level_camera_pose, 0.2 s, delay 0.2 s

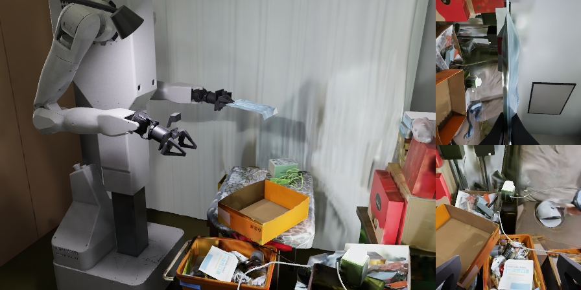R -106 517 1368, 87 36 -35, -36 -2 -93, 89. L 76 494 1946, 80 7 -60, 5 -100 -4, 6. Base. Camera 875, 0 34 94, 100 0 0
R474629592587536465464498407089 L519623737580507440505400496006 B500500500

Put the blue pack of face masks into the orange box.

L516624740580507440505400495000 B517490500
